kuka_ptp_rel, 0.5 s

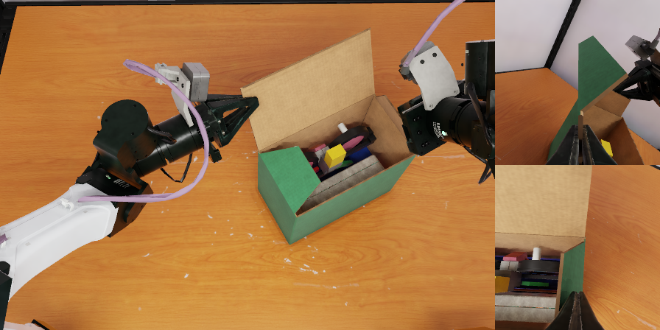R joints 5 77 71 -46 -14 -19, 350 -229 219, 57 30 -77, 49 -87 2, 0. L joints -29 89 45 45 32 -27, 350 2 247, 47 -88 0, -78 -42 46, 2. Camera -7 -6 850, 40 2 -92, 0 -100 -2

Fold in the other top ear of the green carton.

R: PTP_REL {A1 5.03, A2 -1.78, A3 -8.54, A4 7.37, A5 3.39, A6 3.76}
L: GRIP(0.0)
